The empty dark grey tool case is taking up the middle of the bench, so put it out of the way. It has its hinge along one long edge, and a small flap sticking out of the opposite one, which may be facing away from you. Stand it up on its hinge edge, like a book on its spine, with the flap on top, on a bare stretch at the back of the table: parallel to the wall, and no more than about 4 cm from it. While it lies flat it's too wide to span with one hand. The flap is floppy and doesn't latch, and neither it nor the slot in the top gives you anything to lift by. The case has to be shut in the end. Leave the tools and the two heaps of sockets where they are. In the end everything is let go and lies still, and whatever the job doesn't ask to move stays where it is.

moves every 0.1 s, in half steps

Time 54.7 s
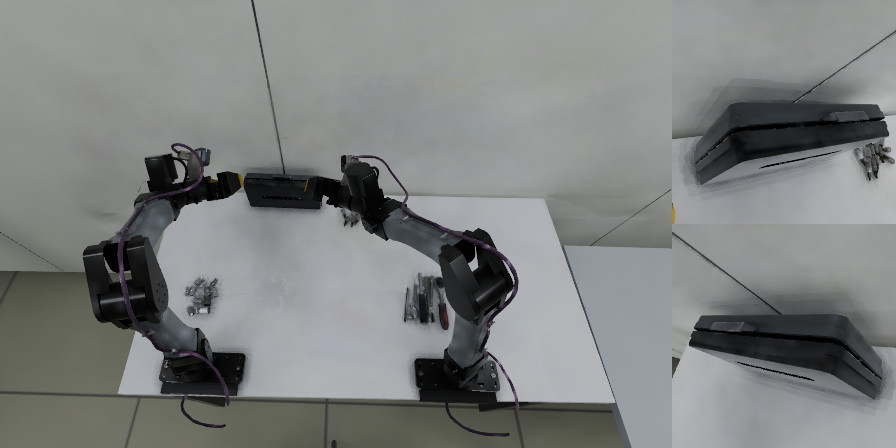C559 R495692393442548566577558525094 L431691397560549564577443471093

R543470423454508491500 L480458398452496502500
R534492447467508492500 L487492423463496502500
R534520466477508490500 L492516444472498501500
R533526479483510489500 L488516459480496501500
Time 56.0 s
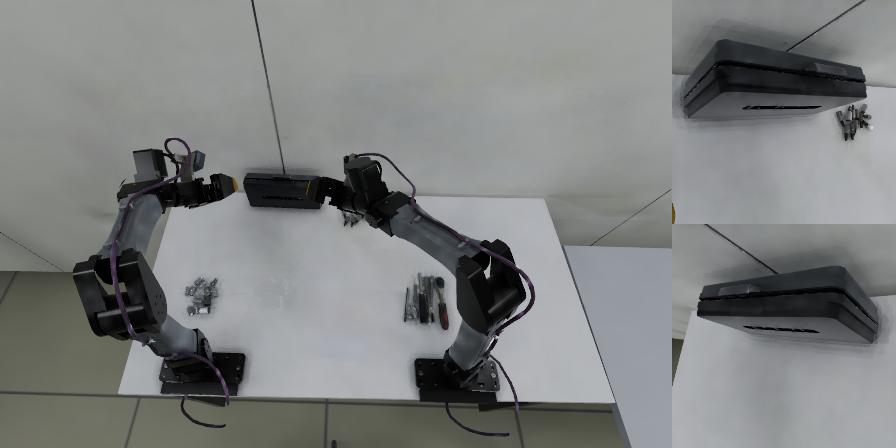C559 R496689385443558558578560517094 L431688387561558554576438481093

R527502492494508495500 L485494487497496503500
R527502492494508495500 L491494492
R527502492494508495500 L496498496
R525500493496508496500 L497498497
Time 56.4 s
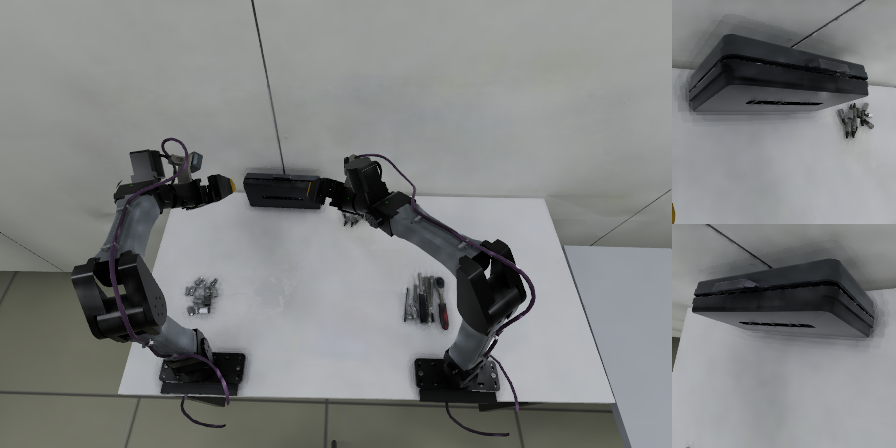C559 R497690385444560557579559516094 L430688386560559554577438482093

R521496498497506497500 L496496499
R517498499 L496496499
R513504501 L496496499
R510504501 L496496499
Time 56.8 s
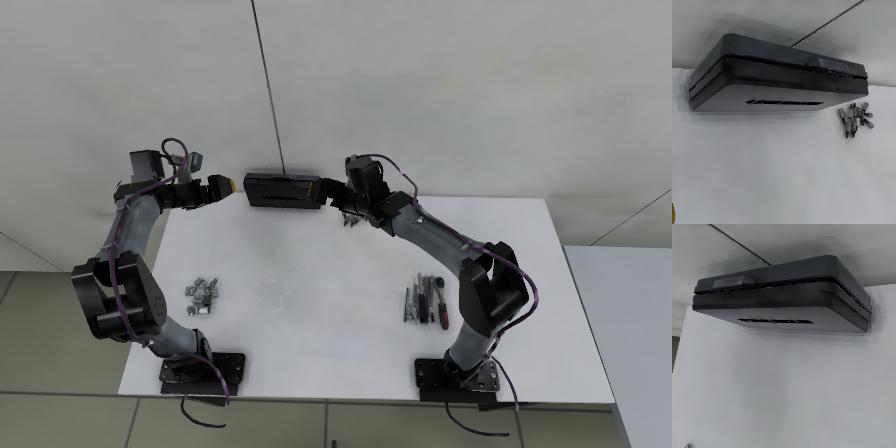C559 R498689384444560557579559515094 L430688386560559554577438482093

R510502501 L496496499
R511502502 L496496499
R511502502 L496496499
R511502502 L497496500
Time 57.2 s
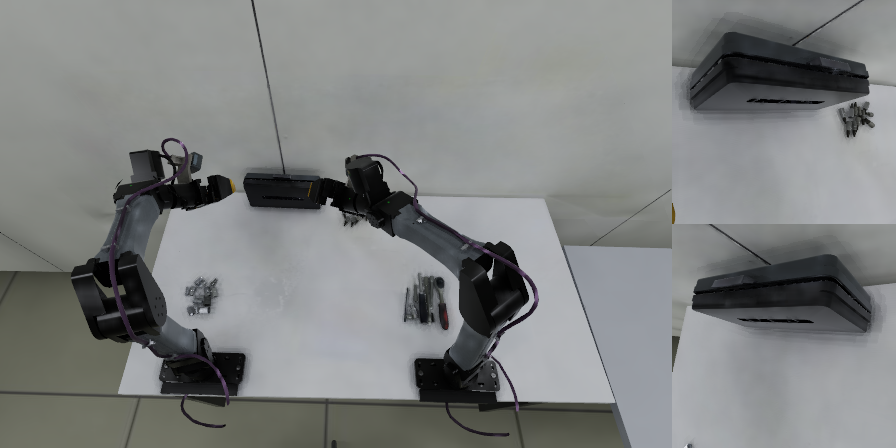C559 R498689384444561557579559514094 L429688385560559554577439482093

R510502501 L497496500
R510502501 L497498500
R507502501
R507502501 L497496500
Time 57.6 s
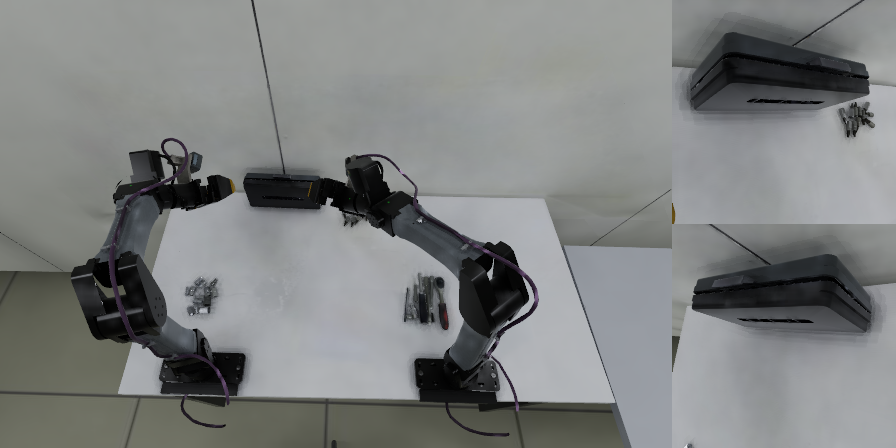C559 R498689384444561557579559514094 L429688385560559554577439482093

R509500502 L497496500
R509500502
R509500502 L499496501
R509500502 L499496501
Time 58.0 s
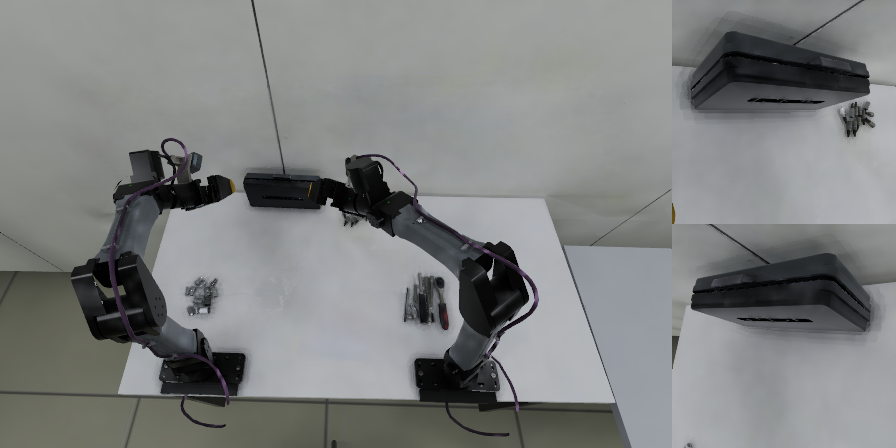C559 R498689384444561557579559514094 L429688385560560554577439483093

R507500501 L499496501
R507500501 L499496501
R507500501 L499496501
R507500501
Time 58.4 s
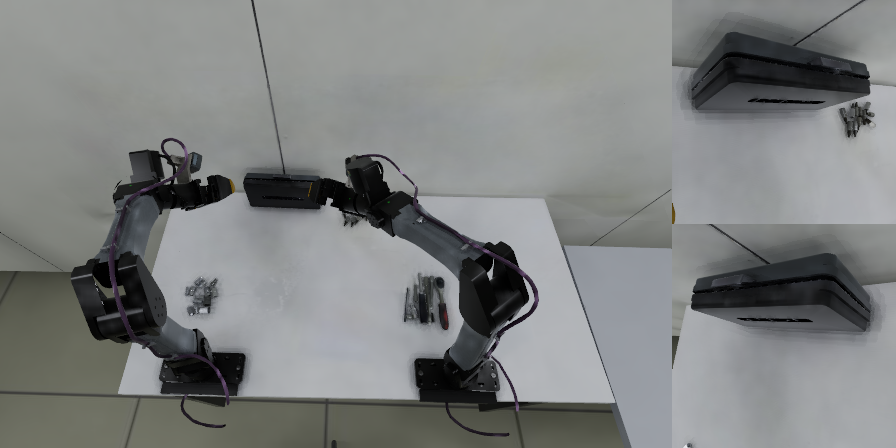C559 R498689384444561557579559514094 L429688385559560554577439483093

R507500501
done
